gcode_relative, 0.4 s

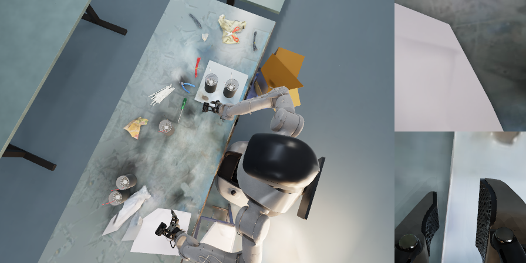R 388 -341 23, 52 -24 -82, 16 -91 37, 26. L 374 504 149, 75 -13 -65, -17 -98 0, 120. Camera 319 90 1424, 7 -14 -99, -92 -39 -1

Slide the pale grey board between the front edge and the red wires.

T1 G91 G1 X0.2 Y0.0 Z-4.1 A0.0 B0.0 C0.0 S26.2
T2 G91 G1 X0.0 Y0.0 Z0.0 A0.0 B0.0 C0.0 S120.6
